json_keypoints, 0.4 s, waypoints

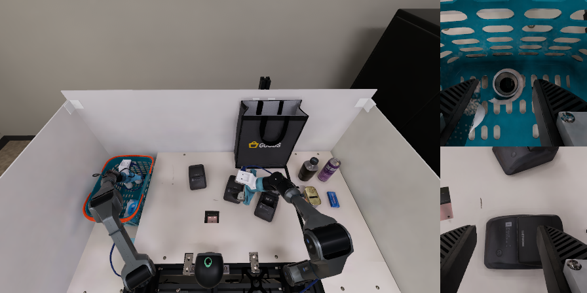R 339 -83 267, 29 60 -74, 95 -29 13, 61. L 515 514 68, 52 -7 -85, -7 -100 4, 52. Camera -78 -1 1063, 64 -1 -76, -1 -100 0
{"right": {"points": [305.0, -155.7, 356.3, 300.9, -71.3, 262.0, 377.9, -95.1, 272.3]}, "left": {"points": [452.9, 522.1, 170.1, 512.6, 477.5, 69.4, 517.9, 549.5, 66.5]}}

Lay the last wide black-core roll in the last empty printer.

{"right": {"points": [304.7, -155.4, 356.1, 300.4, -71.0, 261.6, 377.8, -94.9, 272.0]}, "left": {"points": [464.3, 520.3, 167.4, 527.6, 495.7, 67.1, 530.3, 528.5, 66.1]}}
